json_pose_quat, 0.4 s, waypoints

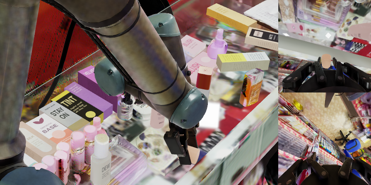R 378 -363 416, 48 2 -88, -2 100 1, 88. L 328 612 20, 28 -18 -94, 50 87 -1, 49. Camera 35 -363 940, 14 78 -60, 99 -13 6
{"right": {"position": [0.378, -0.363, 0.416], "rotation": [0.249, -0.006, 0.968, 0.009], "gripper": 0.088}, "left": {"position": [0.328, 0.612, 0.020], "rotation": [0.159, 0.255, 0.953, -0.050], "gripper": 0.049}}

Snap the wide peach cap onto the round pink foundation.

{"left": {"position": [0.330, 0.612, 0.022], "rotation": [-0.188, 0.254, 0.948, 0.048]}}
